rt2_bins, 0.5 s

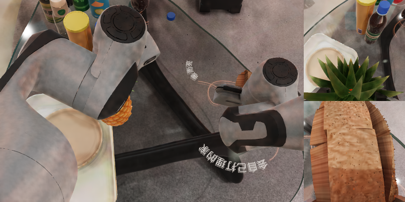R 535 -347 95, 17 -6 -98, -44 -90 -3, 52. L 588 4 292, 25 12 -96, 36 -93 -3, 46. Camera 160 3 1001, 45 -10 -89, -21 -98 0

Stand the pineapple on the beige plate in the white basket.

0 177 159 126 126 124 177 92 128 184 126 128 128 129 122
